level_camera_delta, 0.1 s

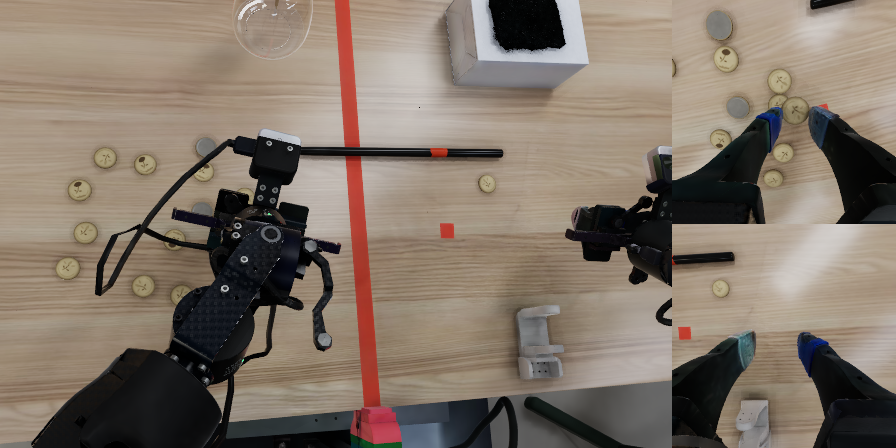R 452 609 166, 0 87 49, 100 1 0, 34. L 63 662 158, 6 91 40, 99 1 -16, 23. Camera 701, 22 95 22, 97 -23 0

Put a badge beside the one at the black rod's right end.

R500500500500500500499 L540500496500508499489
